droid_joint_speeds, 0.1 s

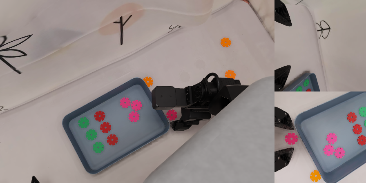R joints 4 -27 46 -129 56 75 72, 252 -93 11, 12 27 -96, 92 -38 0, 44. L joints 54 8 29 -136 11 24 -32, 267 340 97, 78 -22 -58, -28 -96 0, 92. Camera 156 62 880, 22 -10 -97, -43 -90 0

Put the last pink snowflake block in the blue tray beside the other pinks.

[0.01, 0.00, -0.01, -0.01, -0.01, 0.00, 0.01, 0.79, 0.00, 0.00, 0.00, 0.00, 0.00, 0.00, 0.00, 0.00]
